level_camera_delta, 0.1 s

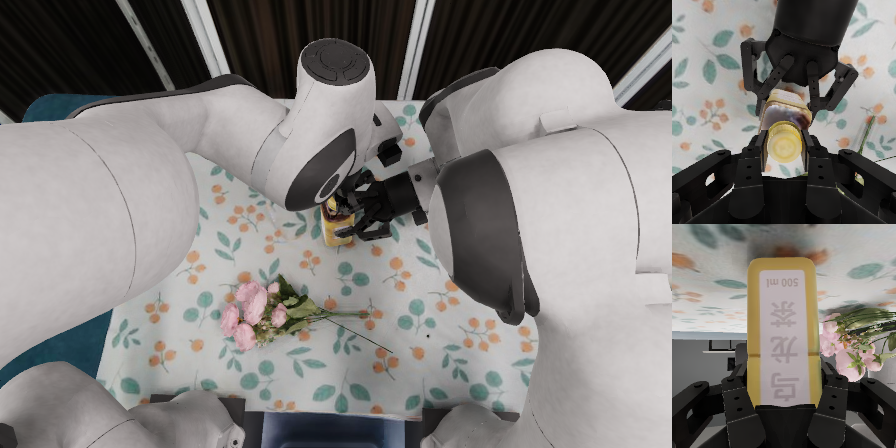R 2 763 307, -91 34 -22, 24 0 -97, 52. L -1 661 305, 0 100 1, 47 1 -88, 28. Camera 859, 0 93 36, 100 1 0

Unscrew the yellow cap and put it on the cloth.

R500500500500500500460 L499500500499471500472
